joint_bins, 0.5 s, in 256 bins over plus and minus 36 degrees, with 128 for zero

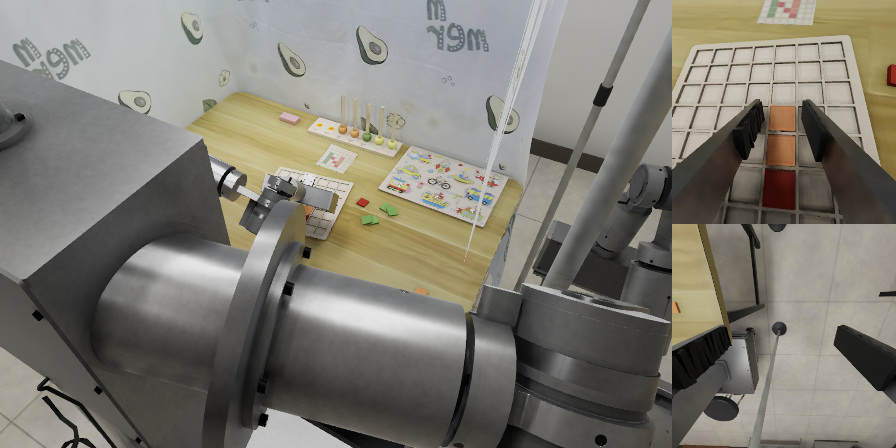R joints 132 -47 -86 -102 38 143 16, 422 -525 160, 4 2 -100, 0 -100 -2, 96. L joints 36 93 4 -60 -18 91 -100, 557 99 23, 64 20 -74, 21 -97 -9, 35. Camera -205 -416 890, 60 35 -72, 50 -87 -1

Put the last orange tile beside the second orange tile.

128 128 128 128 128 128 128 255 126 128 126 124 127 132 129 112
